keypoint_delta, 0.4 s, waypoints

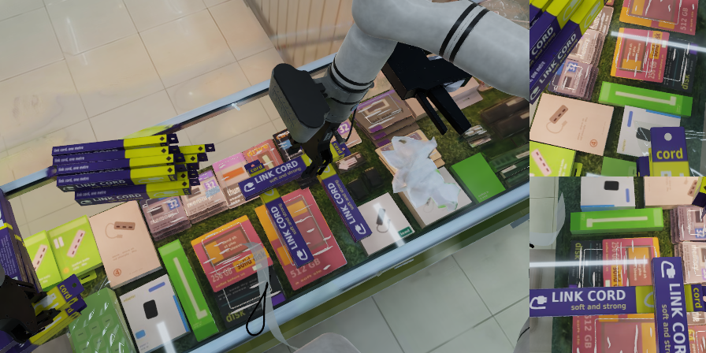R 61 664 331, -23 97 -11, -44 0 90, 45. L -308 641 91, 24 95 19, 61 0 -79, 24. Camera 743, 0 91 41, 100 0 0

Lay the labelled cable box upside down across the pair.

R518493474445495521422455511 L535487537554467508580481464
